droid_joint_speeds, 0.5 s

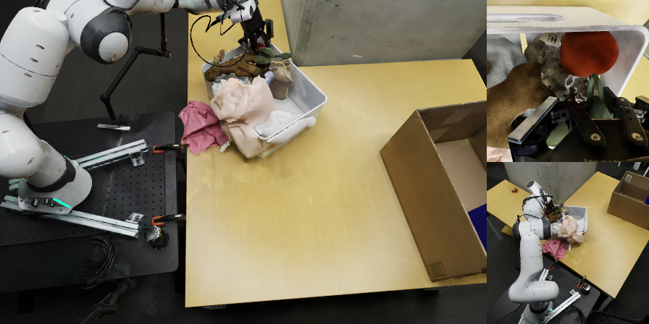R joints 40 52 -2 -66 -28 123 112, 674 437 177, 37 -24 -90, 81 56 18, 45. Camera 524 -421 1017, 4 44 -89, 100 -8 1

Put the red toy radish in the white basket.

[0.03, -0.30, 0.07, -0.19, 0.01, -0.15, -0.04, 0.50]
